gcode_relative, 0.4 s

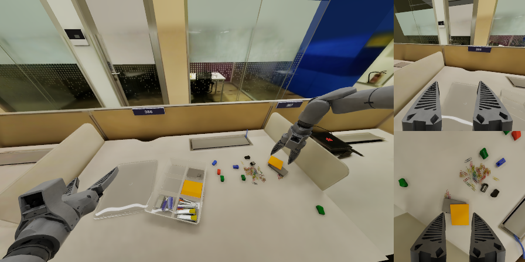R 478 -482 89, 0 0 -100, 73 69 -1, 83. L 285 411 234, 86 32 -39, 35 -94 0, 119. Base. Camera 56 27 631, 78 0 -62, 0 -100 0

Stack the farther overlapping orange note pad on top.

T1 G91 G1 X1.8 Y-6.1 Z-8.0 A0.2 B-0.2 C1.2 S85.1
